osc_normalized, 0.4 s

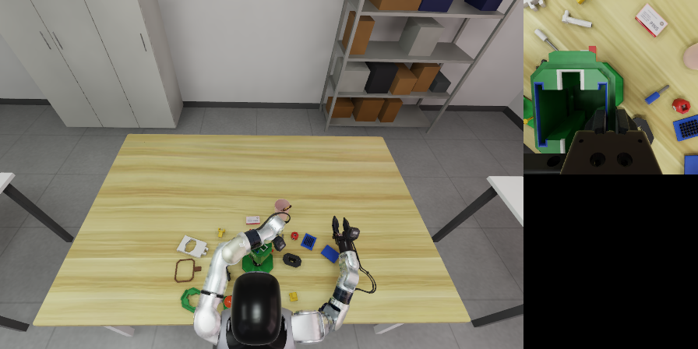R 375 -321 260, 100 2 8, -4 94 34, 40. L 327 -31 189, 18 18 -97, 71 -70 1, 9. Camera -130 5 1116, 65 -2 -76, 0 -100 3

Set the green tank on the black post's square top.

[0.000, 0.000, 0.000, 0.000, 0.000, 0.000, 0.06, -0.001, 0.000, -0.025, 0.003, -0.006, 0.004, 1.00]
